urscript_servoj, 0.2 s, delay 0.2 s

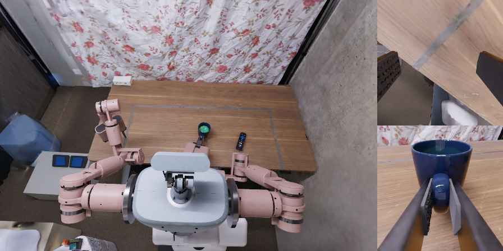R joints -57 105 2 -72 -41 101 95, 489 -97 76, 93 -25 -27, -26 -97 0, 16. L joints -129 -107 84 -103 26 138 -28, 426 420 127, 1 0 -100, 67 -75 1, 82. Camera -176 -22 1248, 54 1 -84, 4 -100 1
servoj([-0.9871, 1.8378, 0.0394, -1.2485, -0.7114, 1.7617, 1.6503]) # right
rq_move(206) # right
servoj([-2.2452, -1.8594, 1.4686, -1.8011, 0.4473, 2.4133, -0.4814]) # left
rq_move(1) # left

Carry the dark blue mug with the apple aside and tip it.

servoj([-0.9238, 1.7782, 0.0279, -1.4354, -0.6526, 1.7800, 1.5455]) # right
rq_move(255) # right
